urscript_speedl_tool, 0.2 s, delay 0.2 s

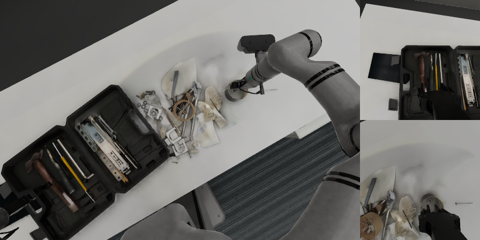R 240 649 174, 0 100 1, 100 0 9, 22. L -451 564 -192, -8 99 11, 79 0 62, 63. Camera 706, 1 100 8, 100 -1 0

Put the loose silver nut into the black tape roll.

speedl(in_tool([-0.037, 0.014, -0.102, 0.00, -0.03, -0.01]), a=5) # right
rq_move(0) # right
speedl(in_tool([0.000, 0.000, 0.000, 0.00, 0.00, 0.00]), a=5) # left
rq_move(1) # left
